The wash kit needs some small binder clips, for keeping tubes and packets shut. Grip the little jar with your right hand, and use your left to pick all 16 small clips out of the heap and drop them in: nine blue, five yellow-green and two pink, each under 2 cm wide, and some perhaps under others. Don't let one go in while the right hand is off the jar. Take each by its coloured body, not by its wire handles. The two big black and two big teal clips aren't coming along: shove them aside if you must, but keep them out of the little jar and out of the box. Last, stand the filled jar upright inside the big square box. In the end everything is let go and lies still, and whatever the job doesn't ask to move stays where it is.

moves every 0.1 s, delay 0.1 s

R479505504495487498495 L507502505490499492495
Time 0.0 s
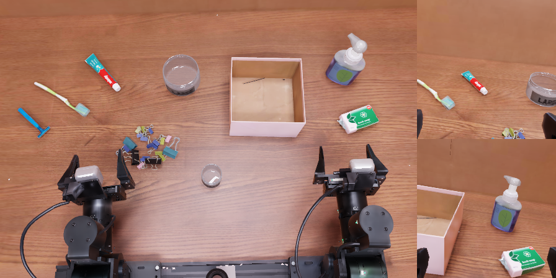C571 R576683308502511599598480500090 L442685303490509599599496510090

R458509508490474495495 L514505510480498484495
R441513507487464494500 L521507518470492474490
R431507504488457494500 L523505523468485469490
R428501499492454497500 L526510528464477465490
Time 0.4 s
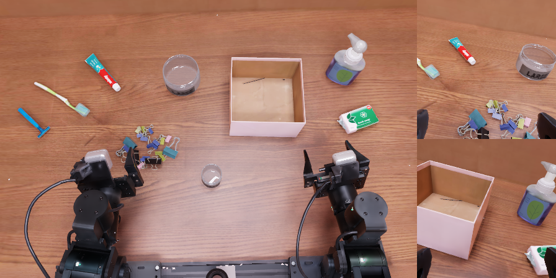C571 R563691311477527594593478529087 L450692306495544589598483514078

R428502495493453499500 L529514531463470464490
R429504488493452501500 L534515534462464465490
R430505484494452503500 L539516535462461468490
R434504479495452506500 L542515534464460472490
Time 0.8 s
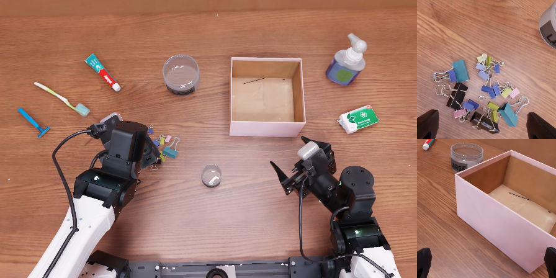C571 R542697310440538570570485569087 L460701312490587548581479555063

R437505474495452509500 L544513533466460476490
R443506469495452512500 L539510528470463482490
R447506465495452515500 L535507524473467486490
R460506473498466512500 L523518516485477490490
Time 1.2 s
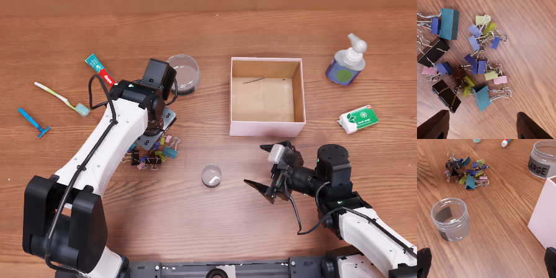C571 R522705301411538526529501596087 L474705320496600503550499587046

R471506484502479510500 L515532511495486493490
R482505492502489506500 L507533502498492496490
R489511492497494503500 L502531496496495499490
R493507493496496502500 L500521495496497500490
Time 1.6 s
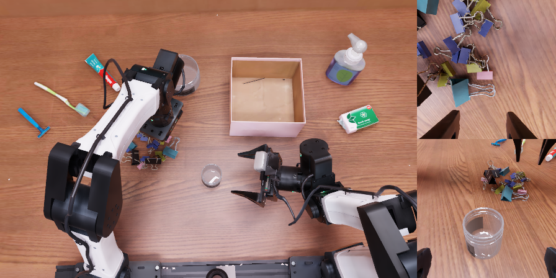C571 R517707299407532518517496598087 L477713323500600502543498590032

R496504493496497502500 L500513496497498500494
R497501494496498502500 L500508497
R498500494496498502500 L500507498
R498501493496498501500 L500507498
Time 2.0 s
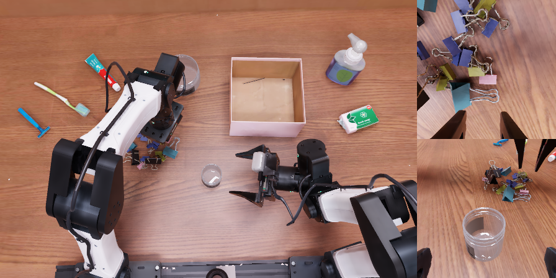C571 R516708299407531517517497598087 L477714322500600501543499590026

R498501493496497501500 L500507498
R498501494497498501500 L499507498
R499501496498498501500 L499505498
R499501497 L500502499
